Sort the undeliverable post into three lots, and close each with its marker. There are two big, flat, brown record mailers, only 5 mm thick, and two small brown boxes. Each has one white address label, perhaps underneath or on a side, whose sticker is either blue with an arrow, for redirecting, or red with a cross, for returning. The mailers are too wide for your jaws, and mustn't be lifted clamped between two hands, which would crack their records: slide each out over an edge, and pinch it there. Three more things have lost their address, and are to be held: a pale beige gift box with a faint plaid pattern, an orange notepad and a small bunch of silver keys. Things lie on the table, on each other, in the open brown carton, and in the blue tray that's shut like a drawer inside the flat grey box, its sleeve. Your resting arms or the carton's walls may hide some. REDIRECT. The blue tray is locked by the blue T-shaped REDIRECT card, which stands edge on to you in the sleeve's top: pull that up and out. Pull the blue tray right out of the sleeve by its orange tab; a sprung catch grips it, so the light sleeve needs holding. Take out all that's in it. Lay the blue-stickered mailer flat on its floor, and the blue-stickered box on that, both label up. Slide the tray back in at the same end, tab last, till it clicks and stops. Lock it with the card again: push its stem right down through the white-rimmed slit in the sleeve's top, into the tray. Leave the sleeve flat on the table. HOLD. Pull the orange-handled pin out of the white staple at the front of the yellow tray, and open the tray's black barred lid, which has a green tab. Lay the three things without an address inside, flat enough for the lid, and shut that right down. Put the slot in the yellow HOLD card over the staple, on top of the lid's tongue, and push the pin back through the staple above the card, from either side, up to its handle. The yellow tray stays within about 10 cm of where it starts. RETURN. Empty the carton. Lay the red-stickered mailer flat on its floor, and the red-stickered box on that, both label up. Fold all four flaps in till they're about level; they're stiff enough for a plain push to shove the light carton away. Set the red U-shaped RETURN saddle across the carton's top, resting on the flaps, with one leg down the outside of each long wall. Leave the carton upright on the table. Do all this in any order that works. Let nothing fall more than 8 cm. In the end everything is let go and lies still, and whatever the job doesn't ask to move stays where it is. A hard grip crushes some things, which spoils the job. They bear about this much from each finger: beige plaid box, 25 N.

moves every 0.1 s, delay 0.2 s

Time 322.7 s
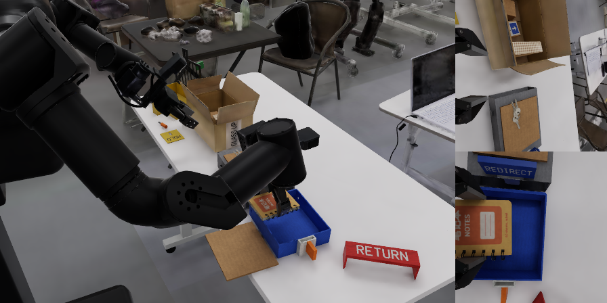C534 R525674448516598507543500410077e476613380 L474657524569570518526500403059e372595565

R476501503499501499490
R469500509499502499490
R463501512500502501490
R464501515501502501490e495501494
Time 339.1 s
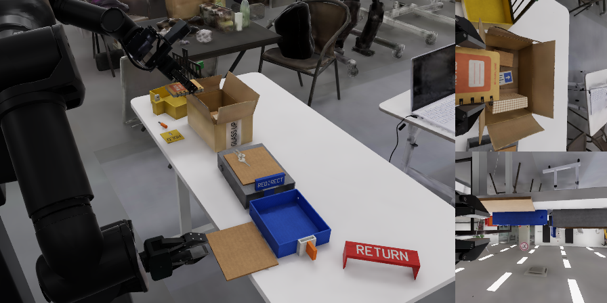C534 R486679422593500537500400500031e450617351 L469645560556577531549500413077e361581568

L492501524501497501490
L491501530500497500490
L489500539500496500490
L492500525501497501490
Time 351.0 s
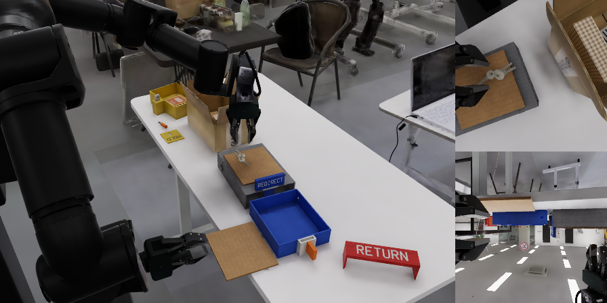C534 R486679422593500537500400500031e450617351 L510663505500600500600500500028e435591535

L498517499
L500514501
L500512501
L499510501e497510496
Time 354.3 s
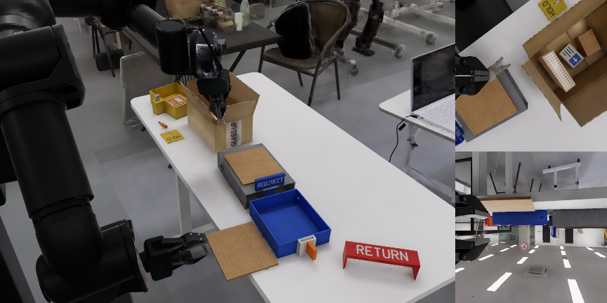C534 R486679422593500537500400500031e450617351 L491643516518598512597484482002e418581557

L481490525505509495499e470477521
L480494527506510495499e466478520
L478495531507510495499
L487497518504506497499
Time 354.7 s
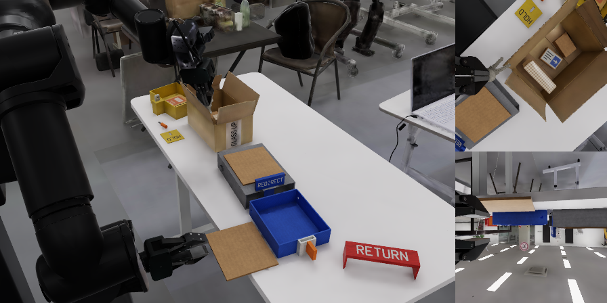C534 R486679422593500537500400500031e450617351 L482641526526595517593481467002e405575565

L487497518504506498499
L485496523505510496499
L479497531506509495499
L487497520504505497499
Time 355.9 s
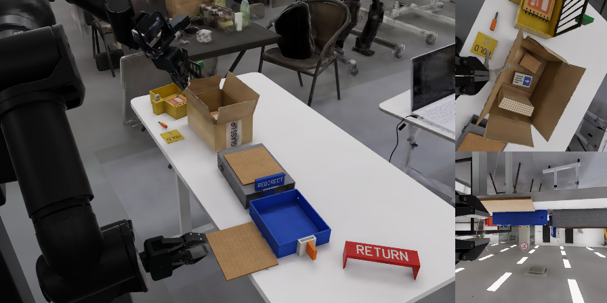C534 R486679422593500537500400500031e450617351 L464642555537591520576483437002e368567572

L497494525501504501499
L494495530502507503499
L493494539503506503499
L498494525502504501499
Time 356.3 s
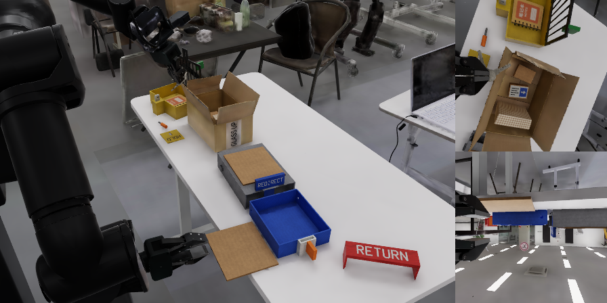C534 R486679422593500537500400500031e450617351 L460642566533592518571488430002e363566571

L498497525502504501499
L496501530502507503499
L494501535502507503499
L498508532501505503499
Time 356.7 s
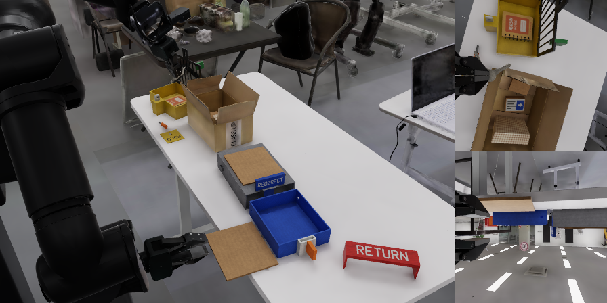C534 R486679422593500537500400500031e450617351 L456643577531594517565493424002e362565571

L501515529500503504499
L502518526499502504499
L502523523499502504499
L503526522499502504499e523510501
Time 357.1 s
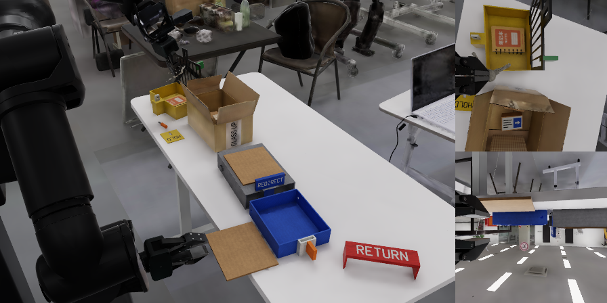C534 R486679422593500537500400500031e450617351 L455647588527595516561496421002e366565572

L502527519499502505499e524512501
L503518512499501503499
L504514509500501502499
L505512510500501502499
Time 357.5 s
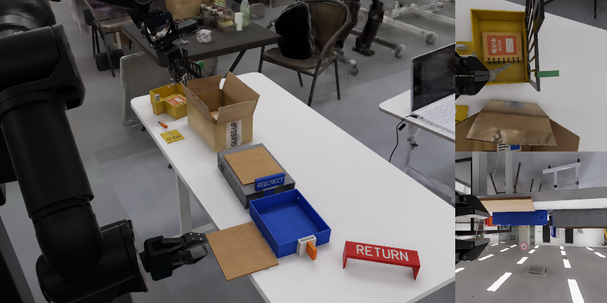C534 R486679422593500537500400500031e450617351 L455659597521597514560498420002e375568572

L504513509
L503510507499501501499
L503508505
L503505505500501501499
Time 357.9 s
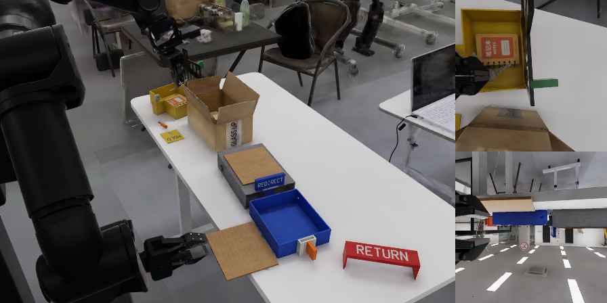C534 R486679422593500537500400500031e450617351 L455664601519597513559499419002e380570572

L503505504
L504504503500501501499
L504505503
L504504503
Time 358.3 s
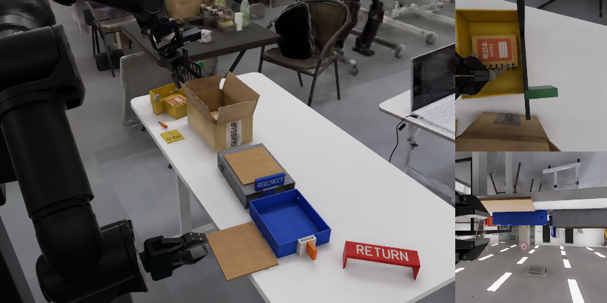C534 R486679422593500537500400500031e450617351 L455666603518598512559500419002e383571572

L503502502
L503500500
L504498499
L504498499
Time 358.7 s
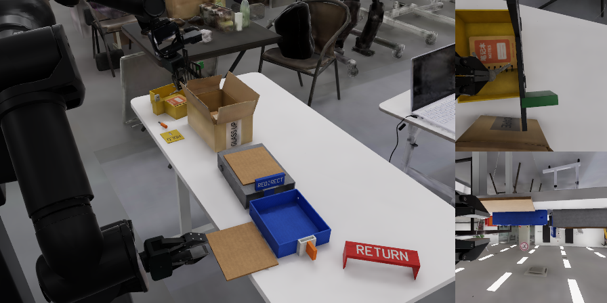C534 R486679422593500537500400500031e450617351 L455668604517598512558500419002e384571572

L504498499
L504498499
L503498499
L502499499
L502499500
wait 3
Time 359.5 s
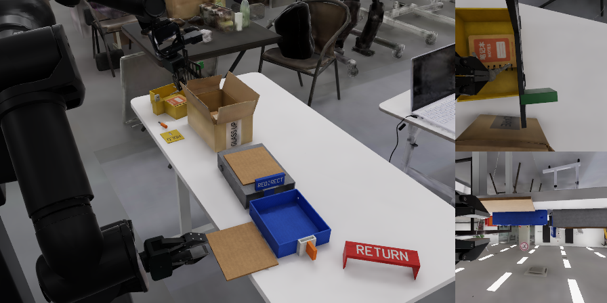C534 R486679422593500537500400500031e450617351 L456668603517598512558500418002e385572571

hold
L501512501
L502522502500500501499
L499524500
L498520499
L497517500
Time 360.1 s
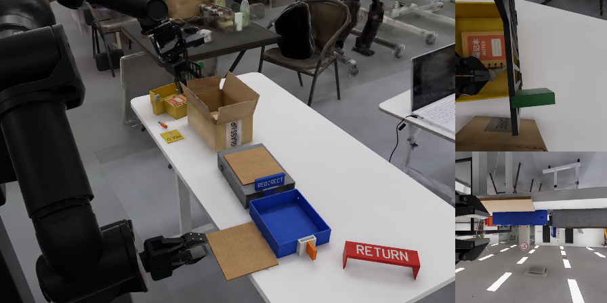C534 R486679422593500537500400500031e450617351 L457673604517598512558500418002e388573571

L497516499
L497513499
L498511499
L498510500
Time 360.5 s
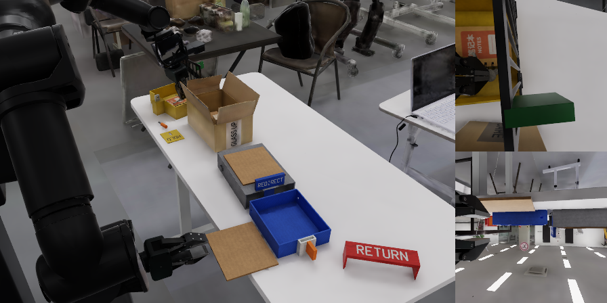C534 R486679422593500537500400500031e450617351 L457678604517598512558500418002e390576570

L498507499
L497507499
L498509499
L497509499
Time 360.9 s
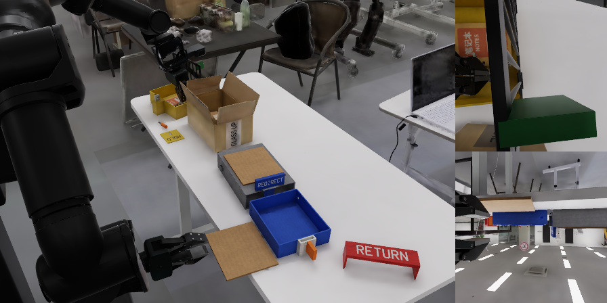C534 R486679422593500537500400500031e450617351 L457681604517598512558500419002e391577570

L497506499499500501524
L498503500500500500524
L498502500500500500519
L498502499500500501506
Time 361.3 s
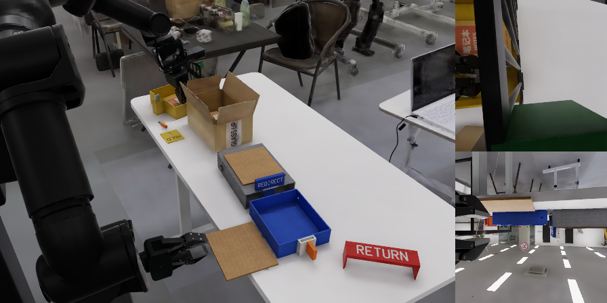C534 R486679422593500537500400500031e450617351 L457682604517598512558500419019e392578569

L497502500
L498502500
L499501499
hold
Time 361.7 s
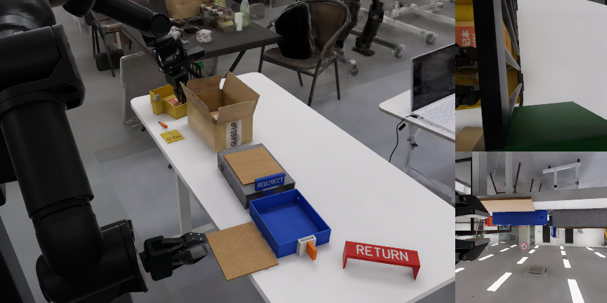C534 R486679422593500537500400500031e450617351 L457683604517598512558500419024e392578569

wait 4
L498487498
L496473496
L499456496
L503447493
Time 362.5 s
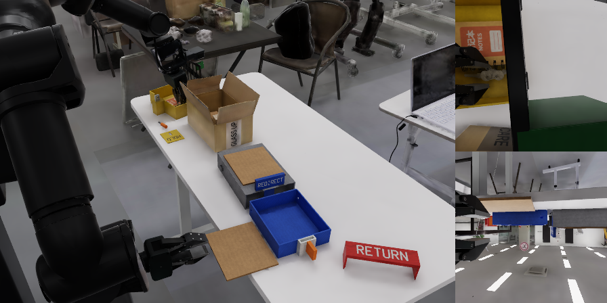C534 R486679422593500537500400500031e450617351 L455679603515598512558501418024e389575570

L509442490500501497500
L513441488501501497500
L516444485501501497500
L518447482501502497500
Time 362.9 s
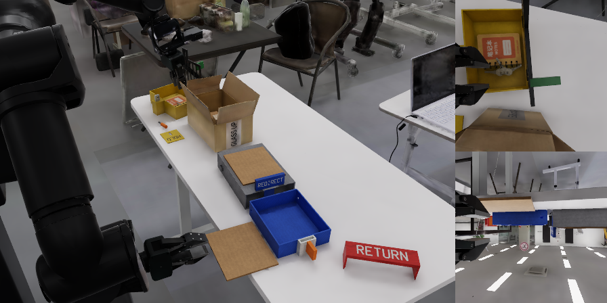C534 R486679422593500537500400500031e450617351 L456658598516598512558501418024e382569572

L520462479501502497506e498498500
L521476476501502497506e501503500
L517488476500502498500
L518494474501502498500
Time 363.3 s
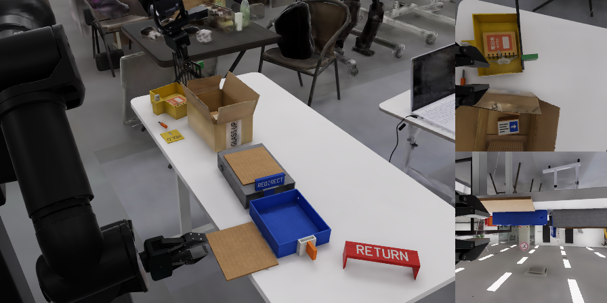C534 R486679422593500537500400500031e450617351 L463643590519597513556500417028e380566572

L521497472501502497500
L522500467501503498500
L514500479
L514500478500502499506
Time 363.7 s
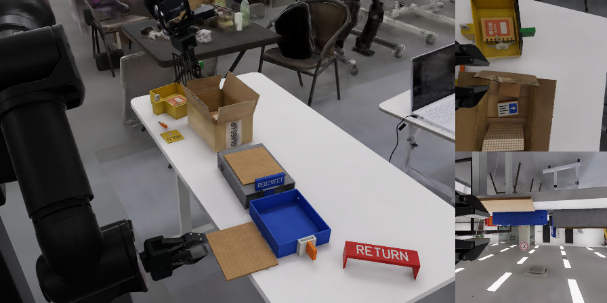C534 R486679422593500537500400500031e450617351 L471641580522596515554500416029e383567572

L518500476501502498506
L522500467501503498500
L514500479
L514501479500502498500
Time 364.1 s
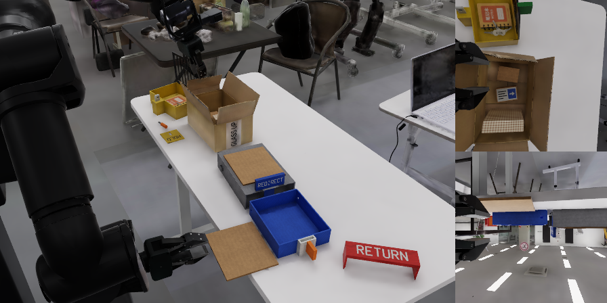C534 R486679422593500537500400500031e450617351 L478641570524596515552501415034e388568572

L518503475501502498500
L521504468501503498500e518513495
L520512471501503498500e518517494
L517520474
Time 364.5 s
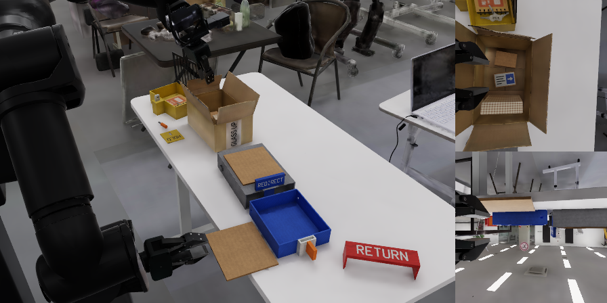C534 R486679422593500537500400500031e450617351 L483642562526595516550500414034e392569571

L514521476500502499500
L511520483
L507519489
L505517493
